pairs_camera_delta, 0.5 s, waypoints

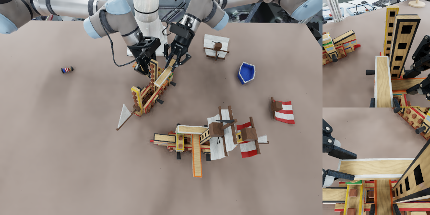R -44 -164 717, 35 60 72, -54 76 -37, 31. L 42 -188 695, -41 83 39, -84 -50 19, 31. Camera 704, 5 -42 -91

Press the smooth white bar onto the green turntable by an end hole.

R: position x=+0 y=+0 z=+0 rotation rx=-0.1 ry=+0.0 rz=+0.0 grip=-31 | L: position x=+0 y=+3 z=+6 rotation rx=-0.1 ry=+0.1 rz=+0.0 grip=-31
